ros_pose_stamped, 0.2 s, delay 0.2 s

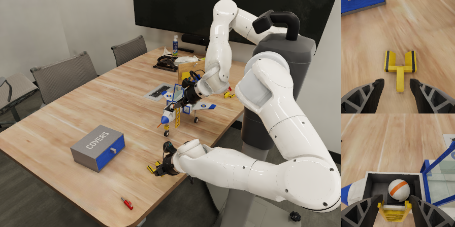R 372 6 164, 72 1 -70, 1 -100 0, 37. L 273 307 61, 61 -26 -75, -39 -92 0, 34. Camera -65 823 744, 42 -71 -56, -86 -51 0
right_pose: {position: {x: 0.3718, y: 0.0059, z: 0.1643}, orientation: {x: -0.921, y: -0.005, z: -0.390, w: 0.004}}
right_gripper: {position: 0.0374}
left_pose: {position: {x: 0.2730, y: 0.3069, z: 0.0606}, orientation: {x: 0.916, y: -0.185, z: 0.350, w: 0.070}}
left_gripper: {position: 0.0337}

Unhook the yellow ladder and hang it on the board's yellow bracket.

right_pose: {position: {x: 0.3717, y: 0.0057, z: 0.1712}, orientation: {x: -0.921, y: -0.005, z: -0.390, w: 0.004}}
right_gripper: {position: 0.0000}
left_pose: {position: {x: 0.2730, y: 0.3070, z: 0.0606}, orientation: {x: 0.916, y: -0.186, z: 0.349, w: 0.070}}
left_gripper: {position: 0.0329}
